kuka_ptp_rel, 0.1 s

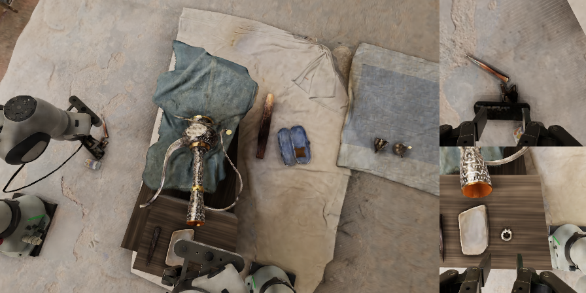R joints 9 -68 32 -139 30 76 30, 94 -213 426, 0 0 -100, 1 -100 0, 35. L joints 1 -9 -31 -160 -8 151 4, 337 303 106, -1 0 -100, -44 -90 0, 50. Camera 277 -207 1045, 16 5 -99, 27 -96 0

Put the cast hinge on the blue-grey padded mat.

R: PTP_REL {A1 0.15, A2 -0.40, A3 0.50, A4 -1.27, A5 0.47, A6 0.81, A7 -0.22}
R: GRIP(36.0)
L: PTP_REL {A1 0.70, A2 1.82, A3 -0.34, A4 -0.08, A5 1.66, A6 1.74, A7 -1.23}
L: GRIP(49.6)
